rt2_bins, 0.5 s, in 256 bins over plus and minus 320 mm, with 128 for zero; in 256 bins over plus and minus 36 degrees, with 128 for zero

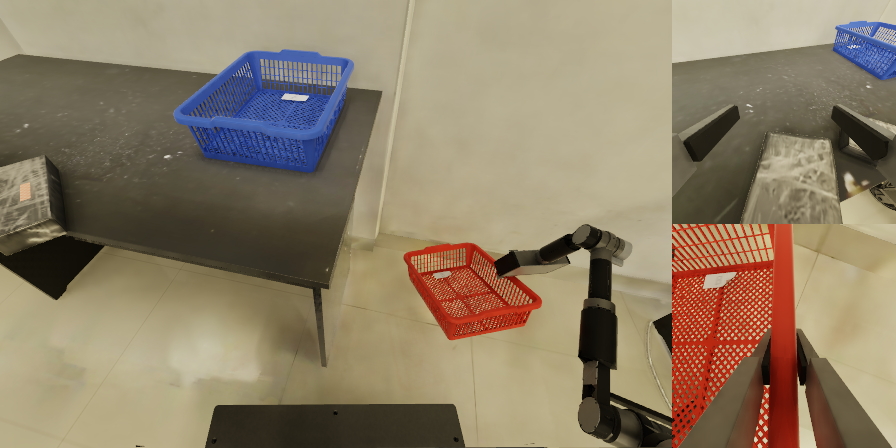R 620 -521 293, 24 11 -96, 12 -99 -8, 14. L 589 682 860, 76 -44 -47, -50 -86 -1, 82. Base. Camera 145 1 1071, 67 0 -75, -1 -100 0

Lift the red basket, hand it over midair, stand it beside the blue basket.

0 118 137 175 102 130 17 255 128 128 128 128 128 128 2 128 128 128
